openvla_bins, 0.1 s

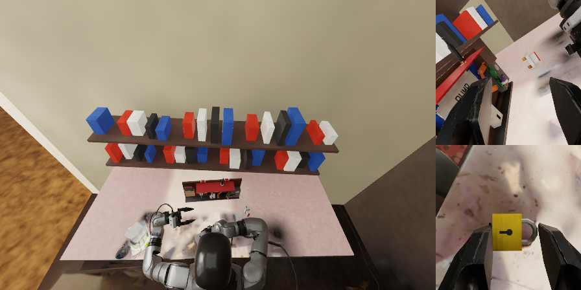R -80 496 867, -54 63 56, -44 -78 45, 37. L -132 364 858, 99 -14 9, 15 98 -12, 49. Camera 1021, 3 -70 -72

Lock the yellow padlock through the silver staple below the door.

130 126 128 132 124 126 85 132 129 128 132 131 132 159
